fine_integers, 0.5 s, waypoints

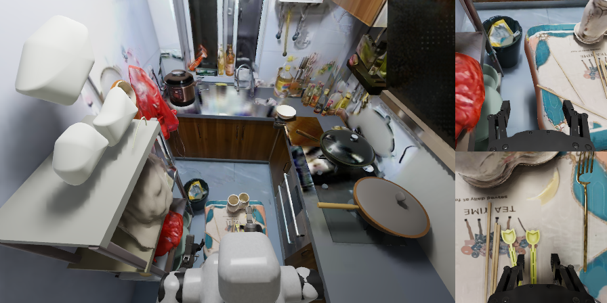R 368 -110 74, 39 -1 -92, -3 -100 0, 37. L 256 218 185, 80 -12 -58, -13 -99 2, 72. Camera -45 64 1351, 66 -4 -75, -2 -100 3
36778,-10975,7450,30768,-397,6239,3705,25611,21812,18531,27237,-1568,13952,7240

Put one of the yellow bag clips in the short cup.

39055,-10145,5138,30860,-476,5448,3679,25611,21812,18531,27237,-1568,13952,7240
